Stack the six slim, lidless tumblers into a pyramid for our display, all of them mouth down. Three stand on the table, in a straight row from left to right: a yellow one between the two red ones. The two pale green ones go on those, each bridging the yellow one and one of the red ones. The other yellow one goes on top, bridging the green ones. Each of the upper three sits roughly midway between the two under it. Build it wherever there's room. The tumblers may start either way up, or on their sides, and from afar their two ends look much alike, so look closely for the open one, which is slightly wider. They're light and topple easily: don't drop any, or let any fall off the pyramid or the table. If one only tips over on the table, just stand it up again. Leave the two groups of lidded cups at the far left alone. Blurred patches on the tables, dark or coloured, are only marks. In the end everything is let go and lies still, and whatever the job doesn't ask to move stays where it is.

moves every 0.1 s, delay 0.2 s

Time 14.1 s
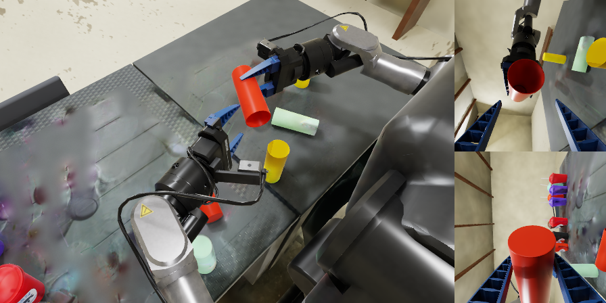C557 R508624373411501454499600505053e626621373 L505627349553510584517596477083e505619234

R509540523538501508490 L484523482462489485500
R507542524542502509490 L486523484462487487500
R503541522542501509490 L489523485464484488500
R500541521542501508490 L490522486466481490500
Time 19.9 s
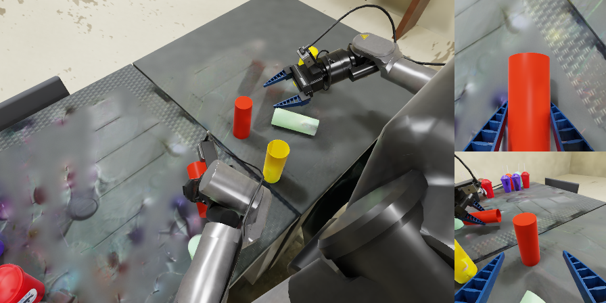C557 R531661403409531475475505597087e634621370 L482682336468583545593520531053e490613243

R550479548502511476500 L494484519499537524490
R549482548502514476500 L496488519499536525490e493488498
R550486549503517476500 L494490518499535527490e496493498
R546494548504519478500 L498493518499533527490
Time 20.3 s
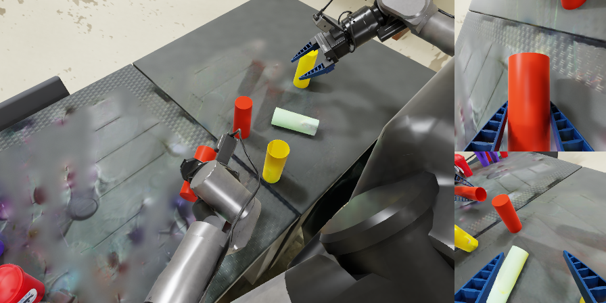C557 R555651424424563487493512599088e648603382 L479673345473572563580554473053e481601242

R542501546505521481500 L497493519498533529490
R529513536505518486500 L499494520497532530490
R517520528505513490500 L499495520497530531490e508513501
R505520515502507495500 L502497520497528532490e513521501
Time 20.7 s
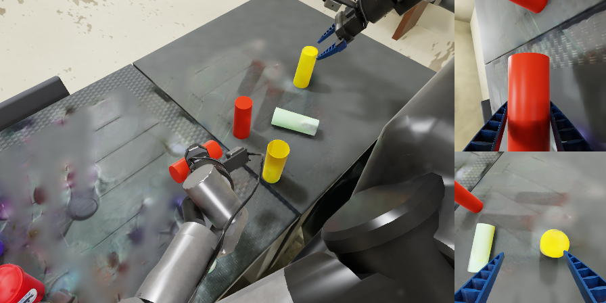C557 R573651444446583510525505597088e653591388 L478670353479564574528576442053e480599243

R496514507500503499500e490511501 L502499519497527532490
R496507503 L503500520496526533490
R497502501 L502500520496524535490e520527506
L504502521497522534490e529534505
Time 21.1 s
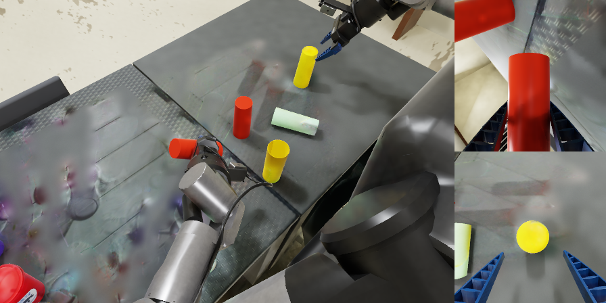C557 R576657450453587517534500594088e651592389 L479668361482559579463570439053e484605245

L503505520496520534490
L503507519496518532490
L504507518497515528490
L502509515498510521490e535526510
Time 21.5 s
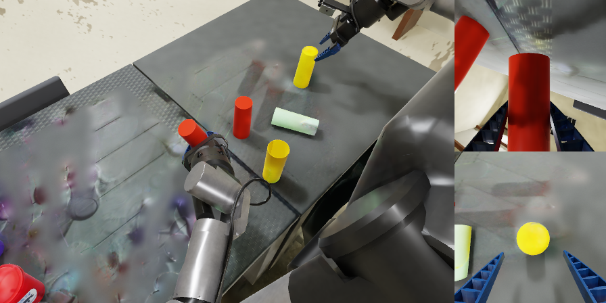C557 R575657450453587517535501594088e650592389 L480669368480555581420538454053e492615247

L502510513498507516490
L500509509499504509490
L500507507500502504490
L499504504e509505505
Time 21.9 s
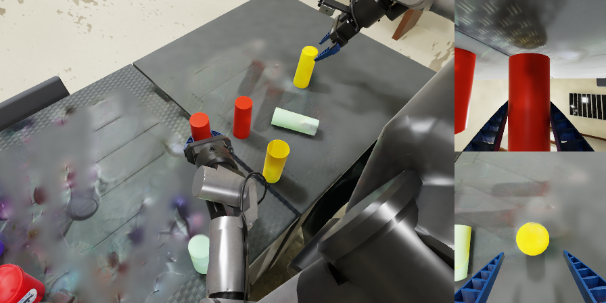C557 R575657450453586517535500594088e650593389 L481672375476551583405505469053e505626251

L500500502e506503502
hold
hold
hold
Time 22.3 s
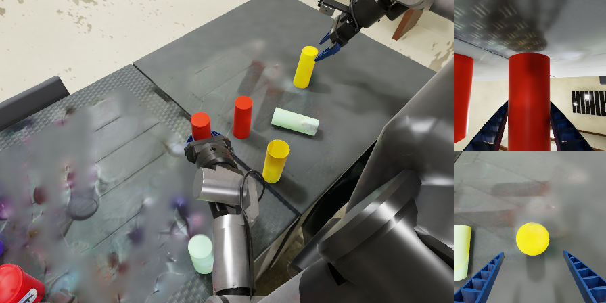C557 R575657450453587517535500594088e650593389 L481674377476550583404501471053e508627253

L501504500
L502508500501500499490
L502510500
L501509500501500500490e516507503
L501507500e517507503
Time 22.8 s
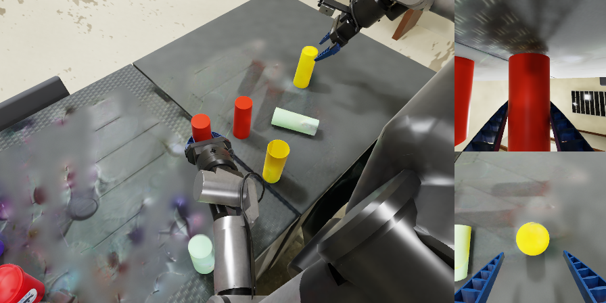C557 R575657450453587517535500594088e650593389 L481676377476550583404502471053e509628253

L500506499
L500503500
hold
hold
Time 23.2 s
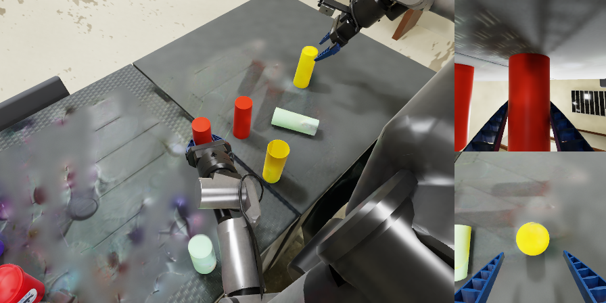C557 R575657450453587517535500594088e650593389 L481678376476549584404502471053e513630254

hold
hold
R497506501 L500501500500500500519
R494512502 L500500500500500500519
R489518503501500500500 L501499498500500500514
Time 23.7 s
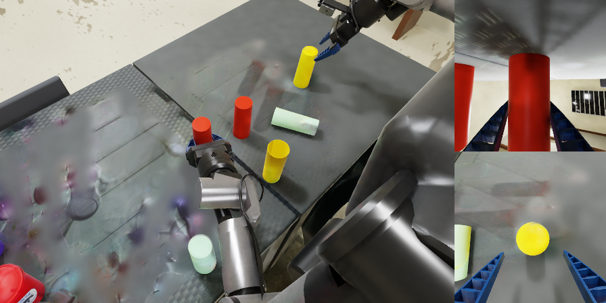C557 R575658450453587517535500594088e649593389 L481678377476549584404502471055e514630254

R486522504 L502497496e511504497
R486522503 L503493488e515504488
R487520504 L504489481
R490514504 L504487478
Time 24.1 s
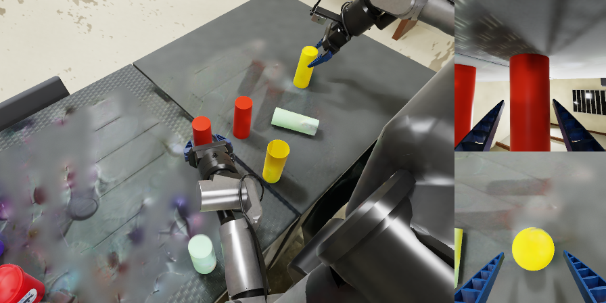C557 R571666451454587518534499594088e645597389 L482678375476549584404502472071e516630253

R493510503 L505488477
R496504502500500501460 L503491484e513500486
R498502501500500500460 L501496491e514502494
R499500501500500500462 L500498497
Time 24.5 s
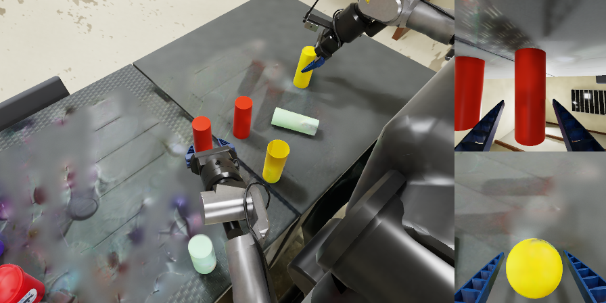C557 R568671453453587517534500594081e640600389 L484673367476549584404502472071e519630245

R499500501500500500481
R499499500500500501484
R499499500500500501484
R500500500500500500484
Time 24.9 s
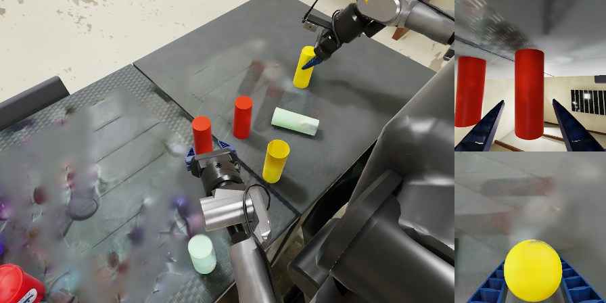C557 R568672453453587517534500594053e639600390 L485672366476549584404502471071e522630243

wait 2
R499496500 L503495495501499497500
R499492500 L505490490502498493500
R488477499502500503490 L511482481507494483500
R476463498504501505490 L516475475511491474500
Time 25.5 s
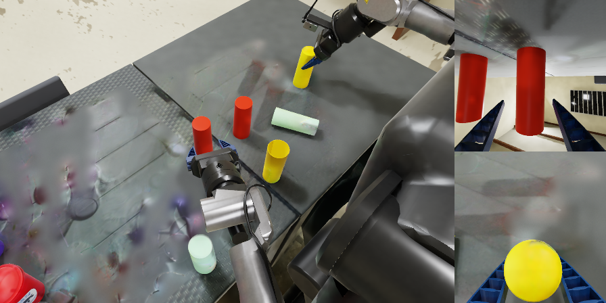C557 R567671453453587517534500594053e640600390 L486671365477548584405506470071e523630241

R458461493507500511490 L519474469514489467518
R444464488509500515490 L519474466516487463518
R437471481509499518490 L519479464516486462509
R434475477509497518490 L518482463516485462500
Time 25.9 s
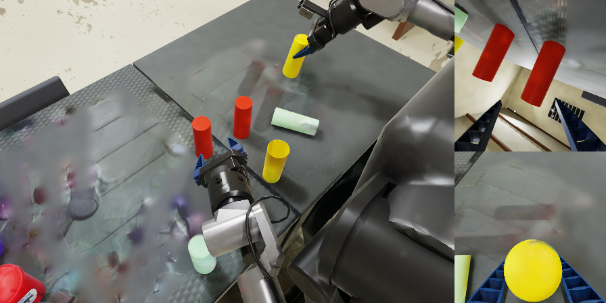C557 R554658451444579524536497593053e640600389 L493660355484540590421550463084e529626230

R435483472506495517490 L517487462516484462500
R433486468504492516490e470527487 L518489462517483462500
R435490464502487511490e465519492 L518493461517483463500
R437493461501484508490 L518496461516483463500
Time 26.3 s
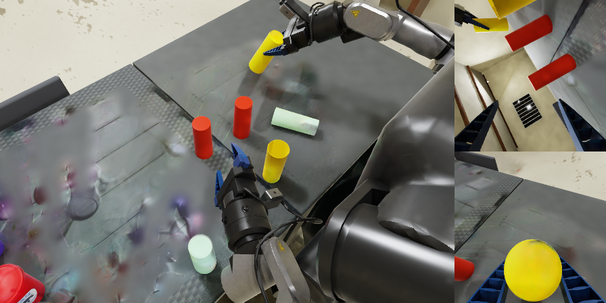C557 R531649443427562529534496594053e636607385 L499652342482527595464588468088e536617216

R443498458501479502490 L517501460516483463500
R448504453501474497490 L515502460517481463500
R458508453503471490490 L513506458516480465500
R465512451504469484490 L511508457516479465500
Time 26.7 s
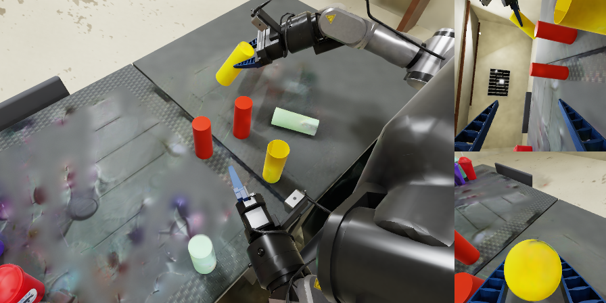C557 R504647424416553507505495600053e619611385 L505649324464514592530595498088e530603204

R475516452506468480490 L507513457517479466500
R483518452508468478490 L505516457518478467500
R494522454510473478490 L501521456518477469500e522494497
R501524455510477480490 L497525456517477470500e521495497
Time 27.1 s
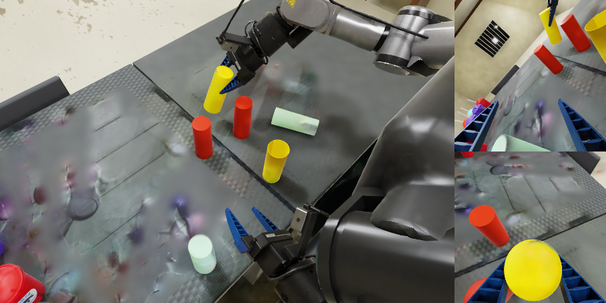C557 R493654406432570479465493593053e599603389 L507651308446514583565569531088e534599201

R508523465506485488490 L490529459517478473500
R509519475502494495490 L485532462517479476500
R510516486 L482530474513484484500
R507511492 L479526485509489490500
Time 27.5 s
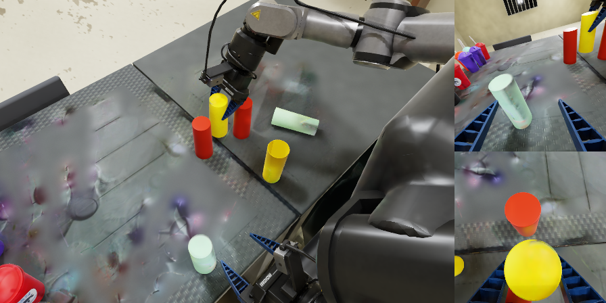C557 R493664387461588471435497576053e581596385 L505663288426523563567518572088e542598200

R503505498 L481516496505494495500
R502502500 L486508503
L493504504
L497501502
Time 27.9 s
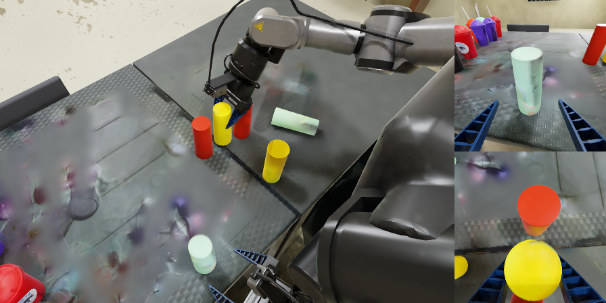C557 R495668383463588470434497575053e583599384 L498672283421527555557500582088e541602202

hold
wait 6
R500504500
R501508501
R502510500
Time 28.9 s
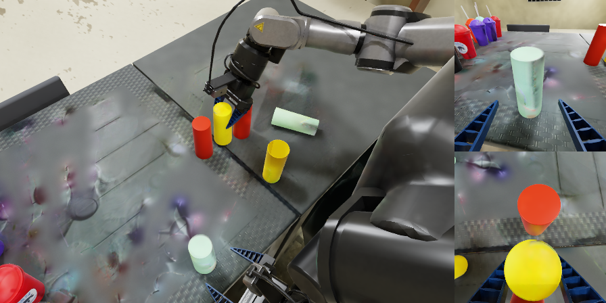C557 R496668384463588471434497575053e584599384 L496672283421526555557500582088e540603203

R501510499
R500508499
R500506499
R500504499
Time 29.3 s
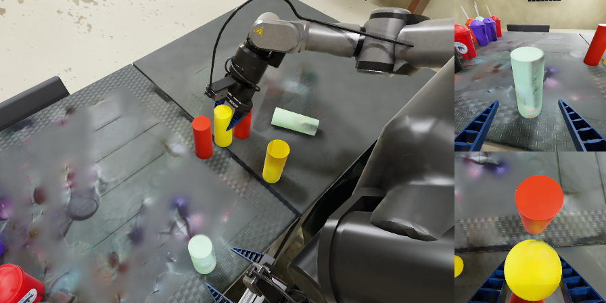C557 R496671384463588471434497575053e584600384 L496672283421526555557500582088e540603203

R501504499
R501504499
R501504499
R501504500
R501504500
R501504499
R502504499
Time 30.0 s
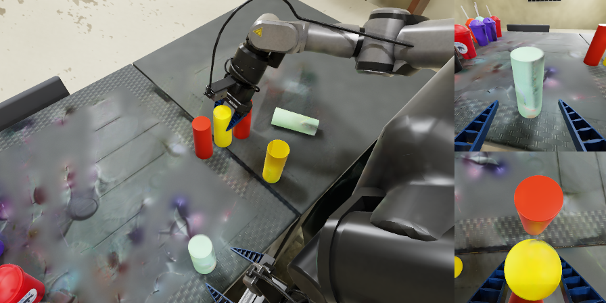C557 R495672384462588471434497575053e583600384 L496672283421526555557500582088e540603203

R502504499500500499519 L495502503
R502504500500500499519 L490504507
R502500500500500499514 L483505512501499500500
R501495501 L480507515
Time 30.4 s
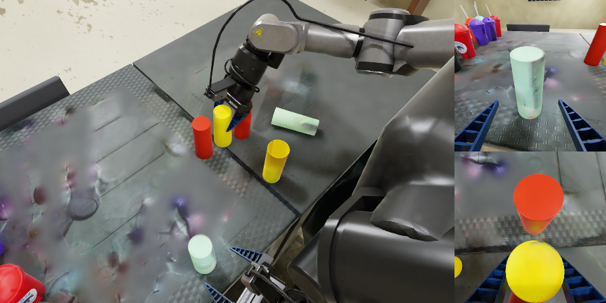C557 R496672384463588471434497575057e583600383 L496673284421527555557500582088e540603203

R505486504 L479506515
R508479507 L481506513
R509475509 L486505510
R510475508 L490503507
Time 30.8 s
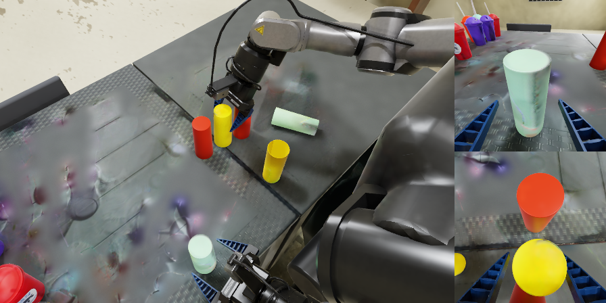C557 R497671384464588471434498575070e584600384 L488675289421526555557499582088e537607206

R506483506e509488513 L495502504500500500460
R503491503e505488510 L498501501500500500460
R502496503 L500501500500500500462
R500497501 L500501500500500500482
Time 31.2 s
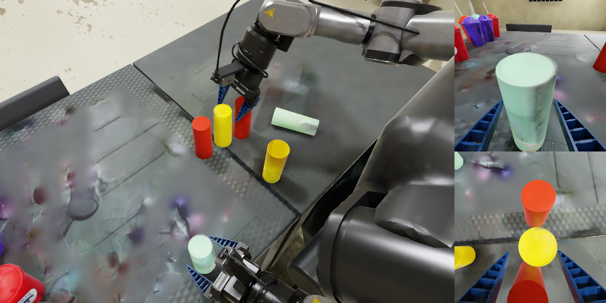C557 R501662387463588470434498575070e589596389 L484677292421526555557499582065e535610208

R499498500 L500501500499500500484
R499498501 L500501499499500500484
R499498501 L500501499500500500484
hold
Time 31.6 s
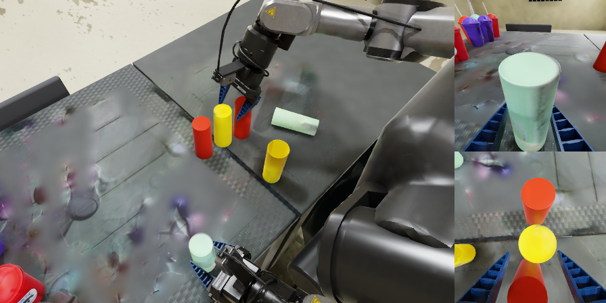C557 R501662387464588471434498575070e589595390 L483677293421526555557499582053e535610208

hold
hold
R502495501 L500497500
R504491502499501500500 L500493500
R514478504494505503500 L498476509
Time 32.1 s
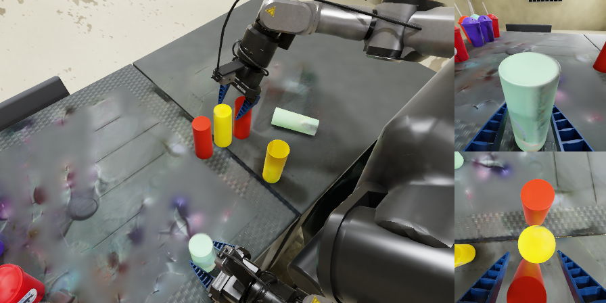C557 R501661388463588471434498575070e590595391 L483677292421526555557499582053e535609208

R524468505490509506500 L495462517501501500490
R539471507486517508518 L491453534504502500490
R547477504483522510518e585506508 L490452547504502500490
R554492504487525507510e590504498 L491452558505503499490e507520517
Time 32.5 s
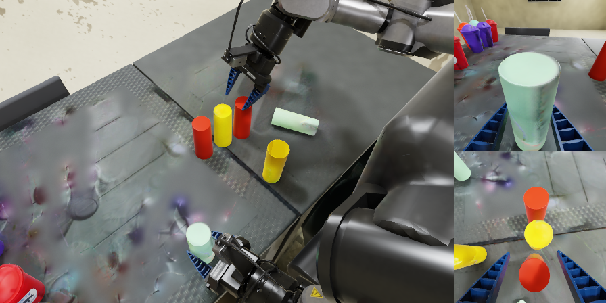C557 R507651389454582466443502582074e602595394 L482667298421527556558500582053e535608206

R556503504491527503500 L493456562506505499490e503526524
R556513501494526500500 L495460563505507499490
R557521502496526497500 L498462565504508498490
R557529503497524494500 L502465567504510499490
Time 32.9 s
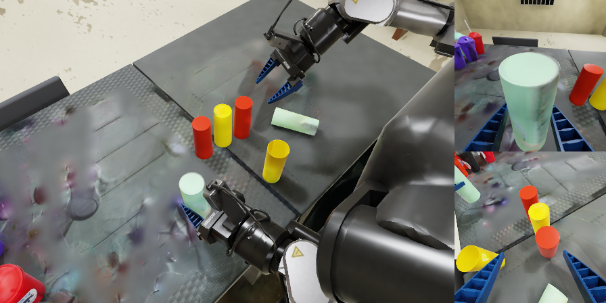C557 R524646391436571471472513595088e632596394 L480652317425526560562497579053e536614211

R557535504498523491500 L506468569503512500490
R552541506499520488500 L509474568502514500490
R547543506500517488500e519511477 L511476569501516501490
R535539506500513490500e510518480 L513482566500516503490e468506550
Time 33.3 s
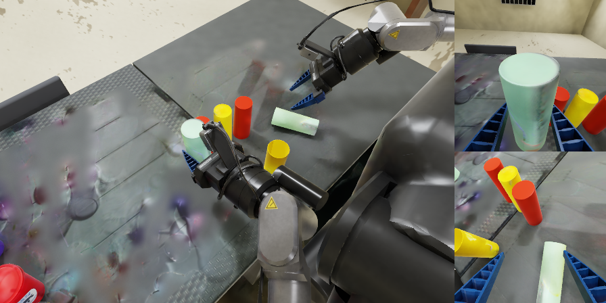C557 R546656395435575494511517598088e655591386 L480641344435527571572494569053e524625228

R523535503498509492500 L514486564500515504490e473501549
R511525503499505496500 L511496552500512503490
R503517501 L508502542500509504490
R500508500 L503506525500505502490
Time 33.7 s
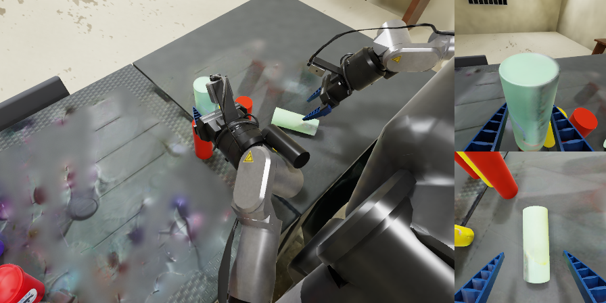C557 R561673399447584506532513594088e660596379 L486635373453526585587496549053e509627249

R500503500 L501505513
L500502505
L500499502
L500497501
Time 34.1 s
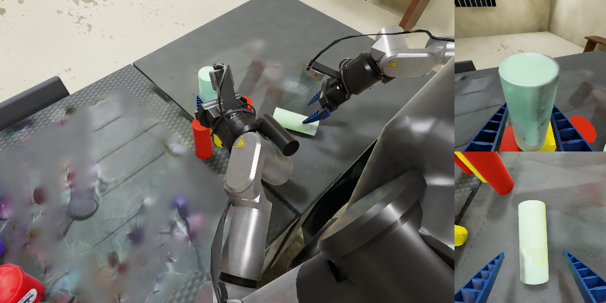C557 R562676399447585506533514593088e659598378 L487638382458526587590498543053e506627257

L500497500
L500497500
L500497501
L500499500
hold
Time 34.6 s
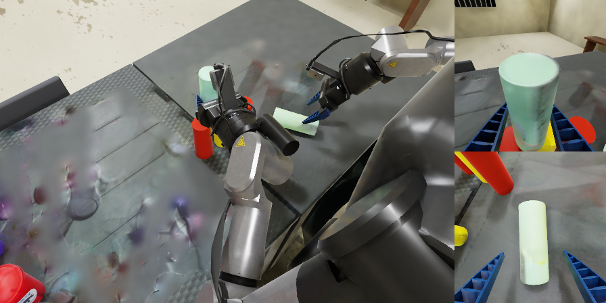C557 R562676399447585506533514593088e659598378 L487638383459526587590498543053e506627257

hold
hold
L501504500
L501507500499500501490
L501510500
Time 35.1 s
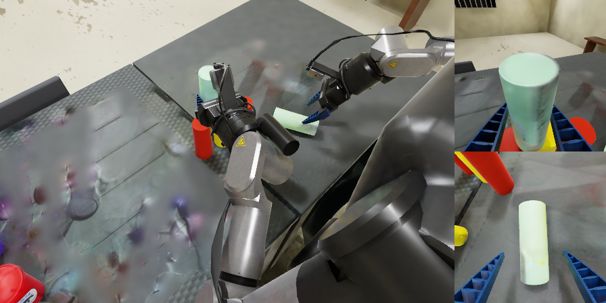C557 R562676399447585506533514593088e659598378 L487637383458525587590498543053e506627257

L501509500
L500508499
L500506500
L500503500
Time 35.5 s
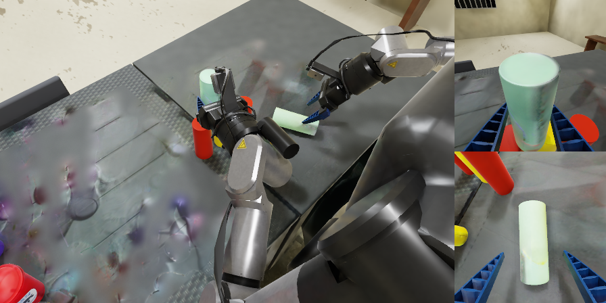C557 R562676399447585506533514593088e659598378 L487640383458525587590499543053e507627257

L500503500
L500503499
L500503499
L500503499
L500502499
L500502500
L500502500
L500502499
L500502499
L500502499
R497506500 L500502500500500500519
R493511501 L500502500500500500519
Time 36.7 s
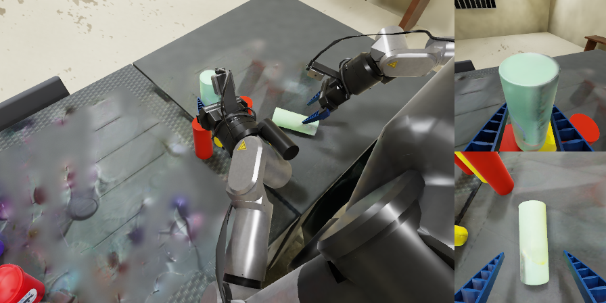C557 R562676399447585506533514593088e659599378 L487641383458525587590499543053e508627256

R489518500499500499500 L501500498500500500514
R486522501 L502496496
R486523501 L506495488
R487521501 L508493481
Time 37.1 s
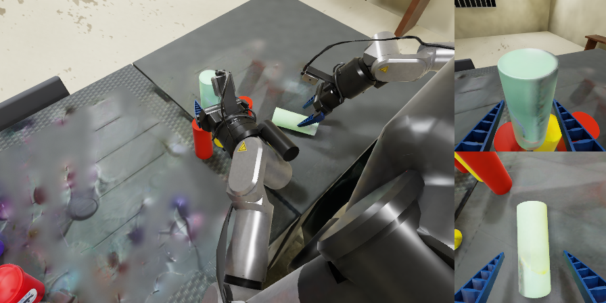C557 R559681400448585506533514593088e655603377 L488642382458526587590499543071e508628255

R490515501 L510492478
R493510501 L510492477
R496505501500500500460 L507495484
R498502500500500500460 L503498492
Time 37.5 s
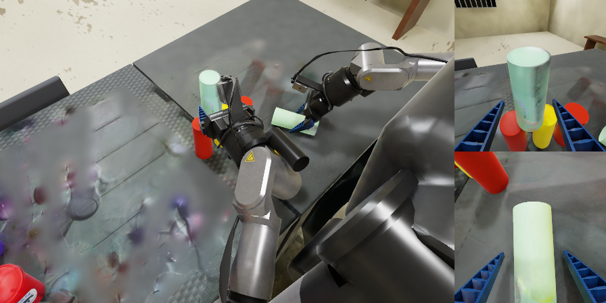C557 R555689400448585506533514593088e650608377 L491640376458526587590499543071e509627250

R499501500500500500462 L501498497
R500501500500500500481 L500498499
R501501500500500500483
R501501500500500500483
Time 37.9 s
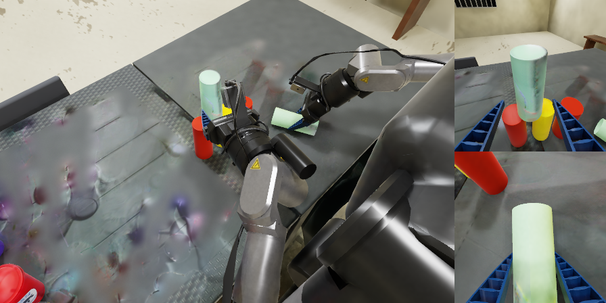C557 R553690400448585506533514593054e649609377 L493639371458526587590499543071e510627246

R501500499500500500483
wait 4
R500497500 L503499494500501500500
R500494500 L506499488500502499500
R496479501507490503490 L513505477498510497500
R492467502513480506490 L518510469497517495500
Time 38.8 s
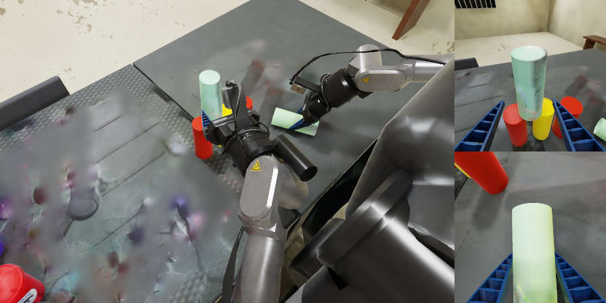C557 R554690400448585506533514593054e649608377 L494638370459525588591499543071e509625243

R488459503517473508490 L519515463497523495518
R487457503520468509490 L522519462497528495518
R486457503522466509490 L523523463500527497509
R486459503523466508490e502469517 L523525465503524498500
